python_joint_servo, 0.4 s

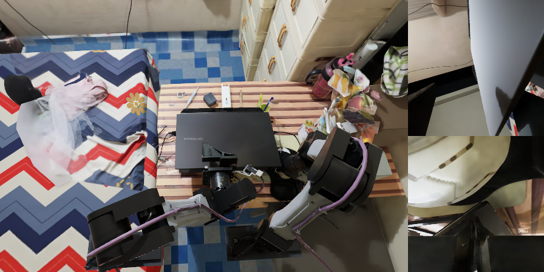R joints -35 115 45 -23 -16 79, 257 -289 40, 12 25 -96, -92 40 -1, 0. L joints -71 105 43 15 -62 48, 263 -47 191, 94 -1 -35, -35 2 -94, 87. Camera 27 -23 921, 38 -3 -93, -5 -100 0
right.servo_j([-0.605, 2.015, 0.793, -0.396, -0.284, 1.372])
right.gripper.move(0.000)
left.servo_j([-1.235, 1.838, 0.751, 0.269, -1.074, 0.831])
left.gripper.move(0.087)

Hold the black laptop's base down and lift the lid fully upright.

right.servo_j([-0.596, 2.096, 0.808, -0.361, -0.292, 1.370])
left.servo_j([-1.224, 1.760, 0.791, 0.221, -1.148, 0.870])
